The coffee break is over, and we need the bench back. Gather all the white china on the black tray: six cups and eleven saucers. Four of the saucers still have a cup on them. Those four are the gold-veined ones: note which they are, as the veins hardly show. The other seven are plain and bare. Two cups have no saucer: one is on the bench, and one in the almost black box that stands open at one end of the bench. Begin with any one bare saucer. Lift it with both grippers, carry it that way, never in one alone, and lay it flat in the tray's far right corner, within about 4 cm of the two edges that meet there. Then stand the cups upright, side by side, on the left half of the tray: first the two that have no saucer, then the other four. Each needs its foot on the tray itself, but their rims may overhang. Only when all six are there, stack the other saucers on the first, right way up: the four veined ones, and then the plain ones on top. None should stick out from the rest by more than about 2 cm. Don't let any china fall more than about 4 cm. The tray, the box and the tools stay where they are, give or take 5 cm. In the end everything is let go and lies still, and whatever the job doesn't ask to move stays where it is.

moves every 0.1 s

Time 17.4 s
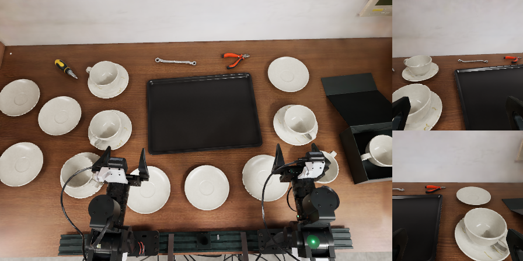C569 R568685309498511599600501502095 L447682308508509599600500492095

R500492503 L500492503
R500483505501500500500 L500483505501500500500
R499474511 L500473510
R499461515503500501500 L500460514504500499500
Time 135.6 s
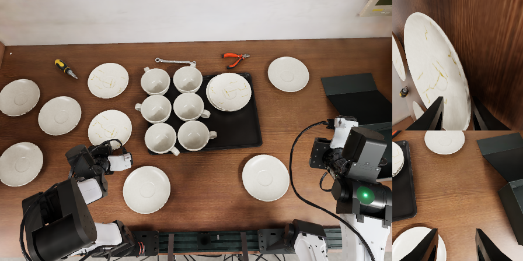C569 R581672306512573567599498484035 L420725323497567574502574433028

hold
hold
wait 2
L500500500500500500472
L500500500500500500472
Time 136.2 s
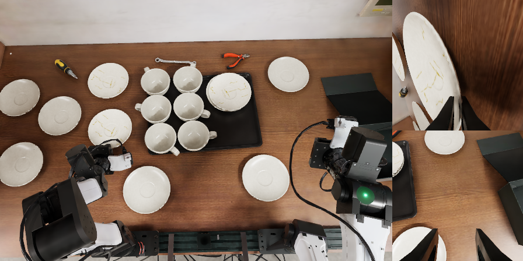C569 R581672306512573567599498484035 L420725324497567574502575433007

L500499500501500500492
L502504495499500499495
L502504495498500500495
L502505494498500500495
L500491499501500501495
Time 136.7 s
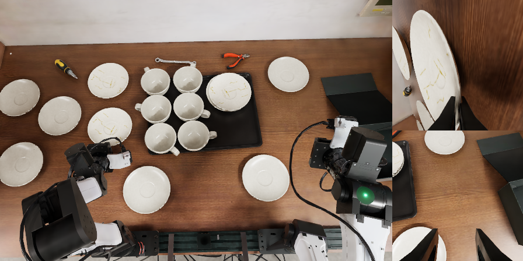C569 R581672306512573567599498484035 L419724325497566575502575434005

L498478504503500502495
L500463504504501502495
L501451507504501502496
L503433513507502503496
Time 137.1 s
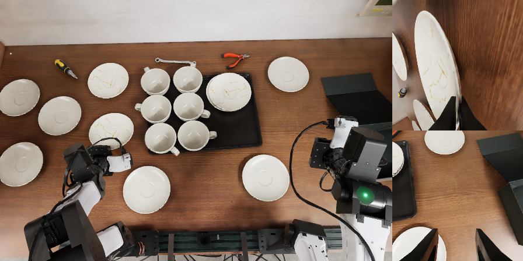C569 R581672306512573567599498484035 L422719320499572570503570428005

L503416522511502504496
L511418541511502504496
L519430554509502502496
L531444568507502500496
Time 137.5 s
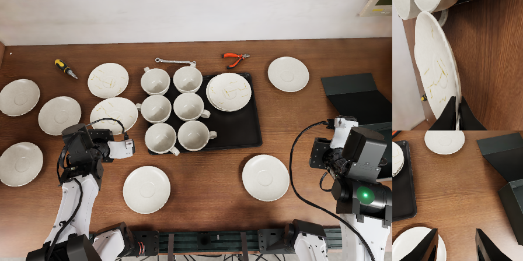C569 R581672306512573567599498484035 L429702329502571571497571429005

L535452575506500499496
L542456579506499499496
L546456579507498498496
L557458569508498498496
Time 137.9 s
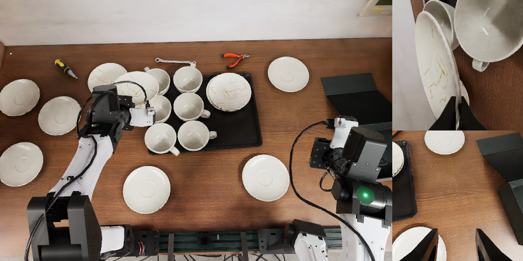C569 R581672306512573567599498484035 L447695352507572569493569428005

L566459559508498498496
L576461541508499497496
L580462531508498497496
L581465517507498497496
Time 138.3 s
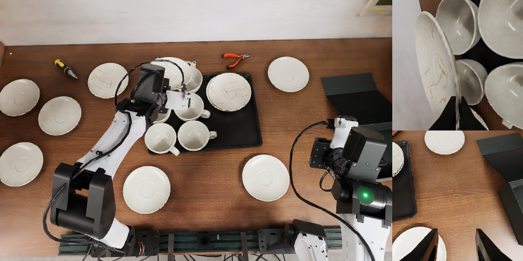C569 R581672306512573567599498484035 L476691361511573567488568428005

L582467510508497496496
L582470504508497496496
L581472502507497495496
L573476503507496495496
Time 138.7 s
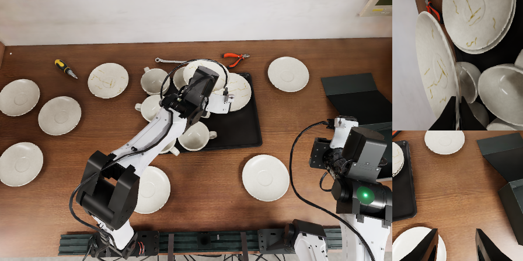C569 R581672306512573567599498484035 L502690357515574566484567428005

L566479505508495495496
L550487510508495495496
L538495512508495495496
L523504515507495495496
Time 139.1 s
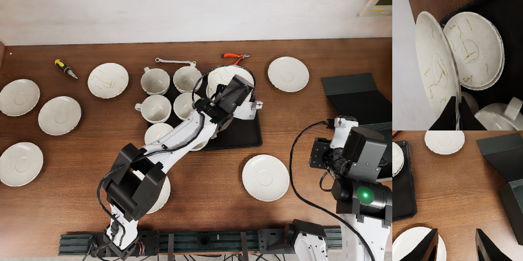C569 R581672306512573567599498484035 L523696355516574566483568428005

L515509518507495495496
L506504517507495495496
L501501513506495497496
L498497509505496498496
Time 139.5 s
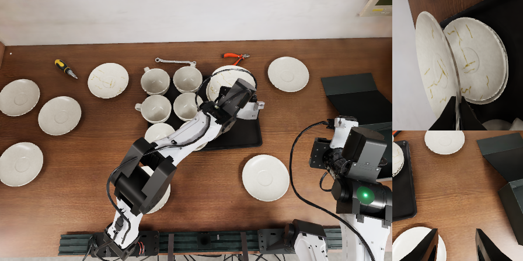C569 R581672306512573567599498484035 L525701357516572568487570430005

L498494509505496498496
L499491508504497498496
L499490508504497498496
L500490508504497498496
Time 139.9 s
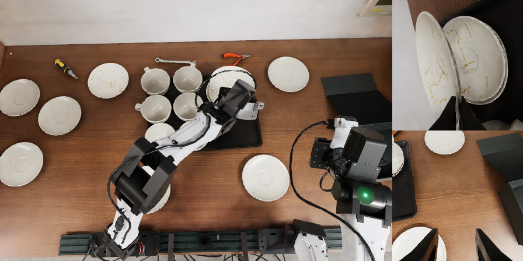C569 R581672306512573567599498484035 L525702357516572568487570430005

L500490508504497498496
L500490508504498498496
L500491506503498498496
L501493504
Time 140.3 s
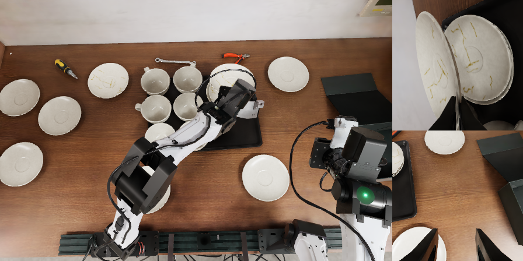C569 R581672306512573567599498484035 L525701359515570570489572431005

L501494503
L502494503
L502495502
L502495502
L502495502
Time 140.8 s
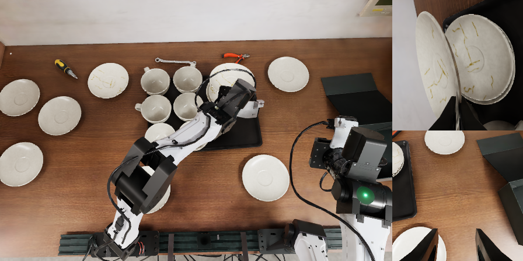C569 R581672306512573567599498484035 L525700359515569570489572431005

L502495502
L501496501
L501498500
hold
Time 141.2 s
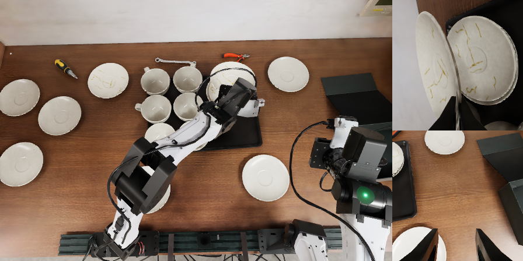C569 R581672306512573567599498484035 L525699359515569571490573432005

hold
L500506500499500501496
L499513499498500502496
L500526499497501503496
L500537499495501504496
L499538498494501505496
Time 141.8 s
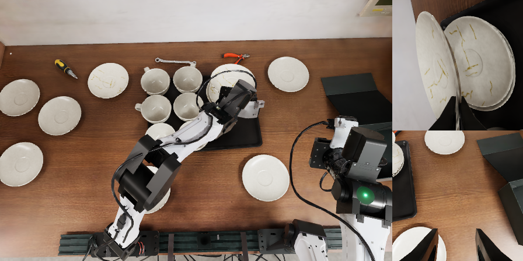C569 R581672306512573567599498484035 L525705360514570570489571431005

L498533497494501505496
L499519498497501503496
L500508498
L500504498
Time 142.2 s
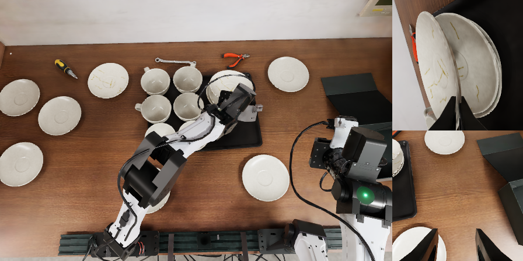C569 R581672306512573567599498484035 L525711359512573568487569428005

L500504499
L500504499
L500504499
L500504499
L500504499
L500504499
L500504498
L500503499
L500502499
L500502499
L500502499
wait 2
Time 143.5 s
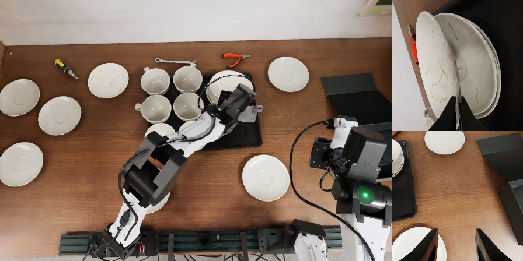C569 R581672306512573567599498484035 L525711359512573567486568428005

L500501499499500500540
L500501499499500500540
L500501499499500500531
L500501499499500500509
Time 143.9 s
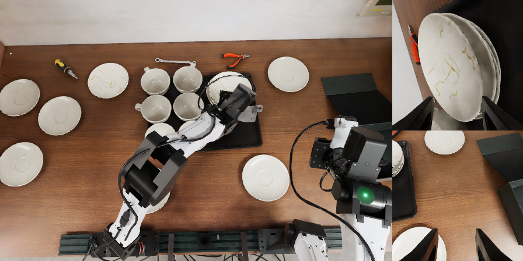C569 R581672306512573567599498484035 L525711359512573567486568428049

hold
hold
hold
hold
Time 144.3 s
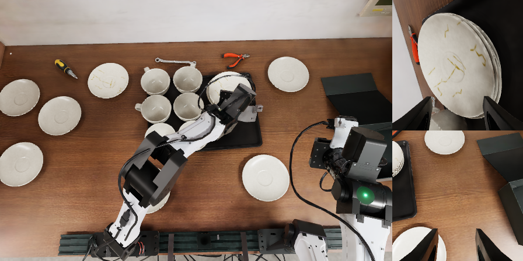C569 R581672306512573567599498484035 L525711359512573567486568428051

L496495491
L492488484
L488475477
L485462471
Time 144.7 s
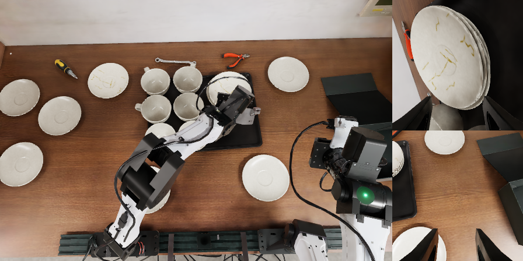C569 R581672306512573567599498484035 L522710356510575565485566427051

L480456480503500498500
L472460489504499497500
L449477495503499499500
L429490498503499500500
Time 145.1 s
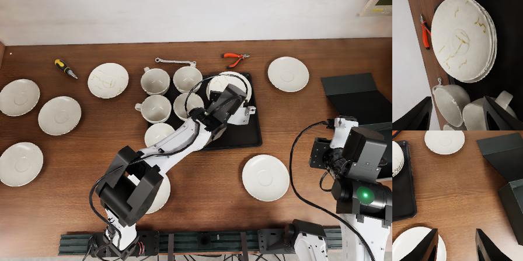C569 R581672306512573567599498484035 L513698353512571569488570430051

L410496501503499501491
L406497499504501501491
L408498497504503501489
L411501496504505502493
